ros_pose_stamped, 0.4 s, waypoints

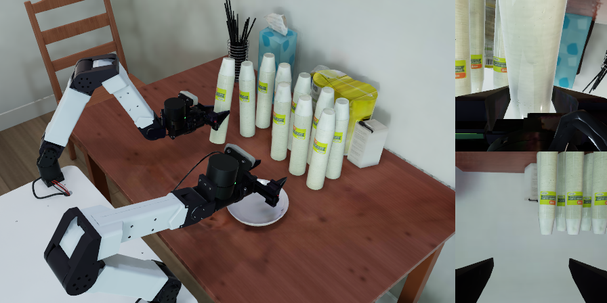R 340 -287 259, 97 8 -21, -8 100 0, 80. L 512 115 143, 100 -4 -4, 3 99 -14, 49. Camera -237 -854 988, 48 60 -64, 78 -62 0
right_pose: {position: {x: 0.3405, y: -0.2867, z: 0.2594}, orientation: {x: -0.031, y: 0.777, z: 0.026, w: 0.628}}
right_gripper: {position: 0.0802}
left_pose: {position: {x: 0.5115, y: 0.1149, z: 0.1425}, orientation: {x: -0.040, y: 0.721, z: -0.062, w: 0.689}}
left_gripper: {position: 0.0490}

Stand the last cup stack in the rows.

right_pose: {position: {x: 0.3405, y: -0.2865, z: 0.2594}, orientation: {x: -0.032, y: 0.777, z: 0.026, w: 0.628}}
left_pose: {position: {x: 0.5751, y: 0.0445, z: 0.1336}, orientation: {x: -0.010, y: 0.614, z: -0.036, w: 0.789}}
left_gripper: {position: 0.0280}
